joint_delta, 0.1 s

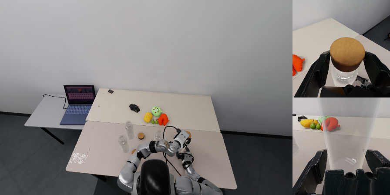R joints 14 -72 42 -12 44 -40 -24, 263 -199 49, 96 24 -15, 25 -97 0, 62. L joints -81 -10 -40 2 -88 48 68, 267 -197 235, 67 -66 -35, -70 -71 1, 49. Camera -86 37 1017, 64 3 -77, 6 -100 0

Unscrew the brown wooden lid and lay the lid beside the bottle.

R500500500500500500500459 L494498504495498497498458
